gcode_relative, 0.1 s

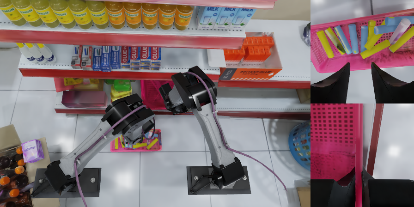R 363 -188 173, 24 -53 -81, -97 -10 -23, 5. L 211 58 142, 36 2 -93, -15 -99 -8, 34. Camera 9 -3 1184, 35 -5 -94, -2 -100 4

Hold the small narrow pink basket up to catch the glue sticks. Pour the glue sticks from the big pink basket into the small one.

T1 G91 G1 X4.9 Y1.1 Z-4.0 A0.0 B0.0 C0.0 S0.0
T2 G91 G1 X-2.1 Y-13.7 Z-3.4 A0.7 B-1.1 C0.5 S33.4
